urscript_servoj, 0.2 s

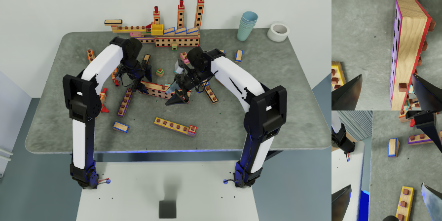R joints 27 106 91 -65 -55 -44, 282 -11 184, -28 77 -57, 88 -2 -47, 86. L joints -22 126 116 -75 21 -97, 397 79 100, -8 -37 -92, 97 -25 2, 63. Camera -125 -9 823, 48 1 -88, -1 -100 -1
servoj([0.4637, 1.8457, 1.5930, -1.1258, -0.9529, -0.7762]) # right
rq_move(7) # right
servoj([-0.3754, 2.1962, 2.0193, -1.3012, 0.3694, -1.6950]) # left
rq_move(74) # left

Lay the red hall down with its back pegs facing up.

rq_move(5) # right
servoj([-0.3720, 2.2712, 2.1209, -1.3276, 0.4254, -1.6851]) # left
